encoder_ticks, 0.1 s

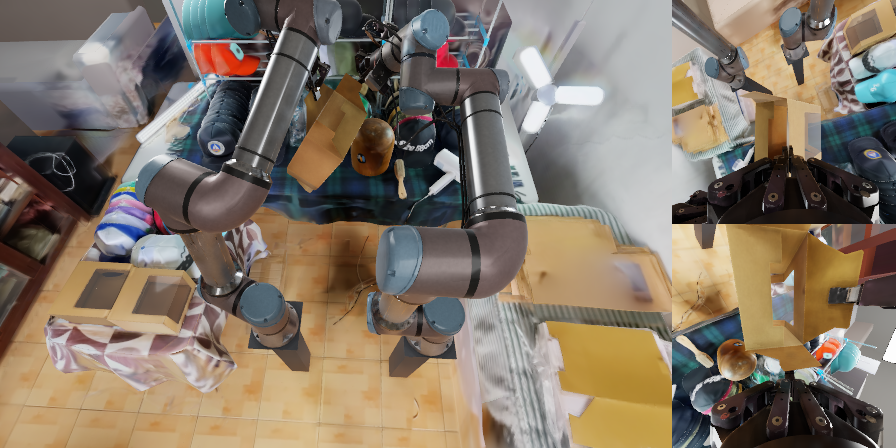R joints 89 -95 86 -116 -63 36, 574 -6 500, 53 44 -72, 27 72 64, 1. L joints 67 -82 52 -61 -102 -2, 492 121 508, -6 -21 -98, 34 91 -22, 3. Camera -280 6 1073, 53 5 -85, 5 -100 -3
3058,966,3023,724,1336,2458,1,2808,1111,2641,1355,882,2023,3

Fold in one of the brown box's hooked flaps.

3073,944,3042,719,1328,2471,0,2808,1111,2641,1355,882,2023,0
